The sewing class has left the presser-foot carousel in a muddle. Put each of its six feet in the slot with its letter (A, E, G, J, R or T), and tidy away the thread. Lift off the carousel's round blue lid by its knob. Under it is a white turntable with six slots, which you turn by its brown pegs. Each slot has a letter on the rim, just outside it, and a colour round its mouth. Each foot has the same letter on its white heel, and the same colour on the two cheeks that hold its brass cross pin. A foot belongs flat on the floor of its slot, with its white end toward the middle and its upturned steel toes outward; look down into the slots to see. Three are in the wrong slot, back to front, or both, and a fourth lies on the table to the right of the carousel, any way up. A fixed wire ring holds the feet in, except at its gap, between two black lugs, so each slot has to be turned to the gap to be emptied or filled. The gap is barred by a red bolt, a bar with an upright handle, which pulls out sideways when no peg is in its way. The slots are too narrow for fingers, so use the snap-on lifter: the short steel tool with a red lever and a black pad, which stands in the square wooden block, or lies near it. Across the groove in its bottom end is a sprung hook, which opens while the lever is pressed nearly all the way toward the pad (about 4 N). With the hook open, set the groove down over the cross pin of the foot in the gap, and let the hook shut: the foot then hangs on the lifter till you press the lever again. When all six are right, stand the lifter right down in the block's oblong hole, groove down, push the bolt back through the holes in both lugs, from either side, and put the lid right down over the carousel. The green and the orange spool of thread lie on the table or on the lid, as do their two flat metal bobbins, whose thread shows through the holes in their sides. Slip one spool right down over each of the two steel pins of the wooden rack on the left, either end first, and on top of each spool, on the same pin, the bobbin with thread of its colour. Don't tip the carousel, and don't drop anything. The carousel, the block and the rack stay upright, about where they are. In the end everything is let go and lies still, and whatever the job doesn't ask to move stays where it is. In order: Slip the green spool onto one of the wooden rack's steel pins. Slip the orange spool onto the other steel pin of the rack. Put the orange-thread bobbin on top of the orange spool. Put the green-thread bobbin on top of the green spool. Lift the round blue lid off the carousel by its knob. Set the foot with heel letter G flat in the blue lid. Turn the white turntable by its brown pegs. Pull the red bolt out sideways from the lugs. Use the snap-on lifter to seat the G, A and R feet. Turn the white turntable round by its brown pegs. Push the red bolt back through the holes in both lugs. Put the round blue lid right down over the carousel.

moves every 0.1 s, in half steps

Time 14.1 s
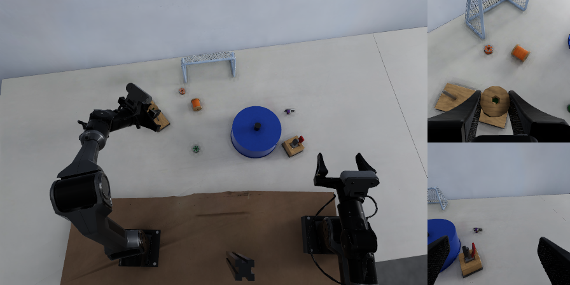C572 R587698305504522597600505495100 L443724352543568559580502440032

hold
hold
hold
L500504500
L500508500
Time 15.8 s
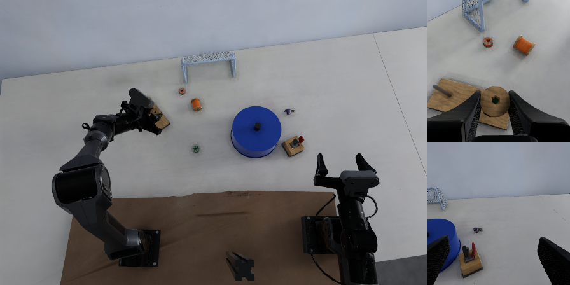C572 R587698305504522597600505495100 L443731352543568559580502440032

L500514500
L500516500
L500516500
L498520500
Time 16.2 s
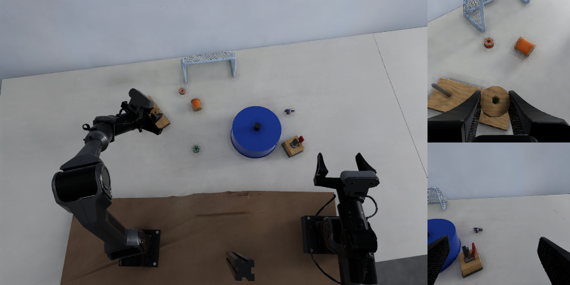C572 R587698305504522597600505495100 L443731353543567560581501441032

L498526498
L498526496
L500500500500500500490
L500500500
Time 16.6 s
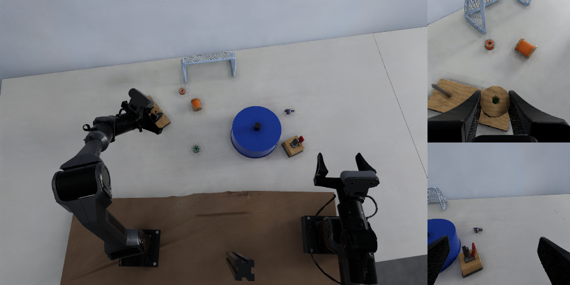C572 R587698305504522597600505495100 L443731353544566561581501441032

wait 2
L498488500
L498470500
L500456500
L502442500
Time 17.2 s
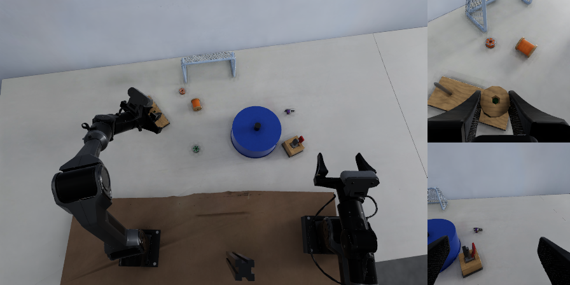C572 R587698305504522597600505495100 L442730353542568560581500442032

L504440502
L504446502
L504458502
L504466502
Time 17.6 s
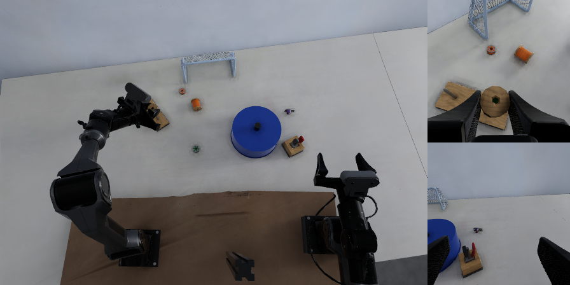C572 R587698305504522597600505495100 L442724353542568560582501442032

L504474500
L504478500
L506480501
L506480501
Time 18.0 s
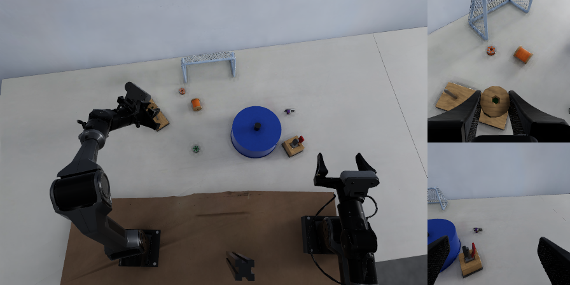C572 R587698305504522597600505495100 L442723353542568560582501442032

L506480501
L504480500
L504486500
L502492500
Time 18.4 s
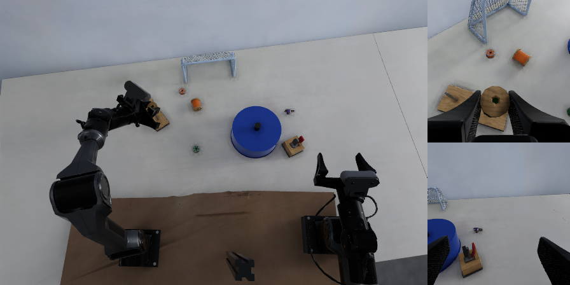C572 R587698305504522597600505495100 L443721354543567561581501441032

hold
hold
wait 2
L498496498500500502490
L496494496498500504490
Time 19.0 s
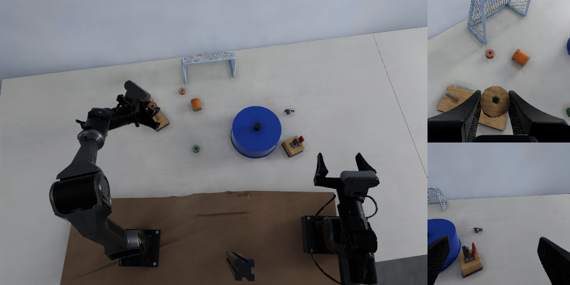C572 R587698305504522597600505495100 L443721353543567561581502441032

L498500498
L498510500
L500512500
L502518500
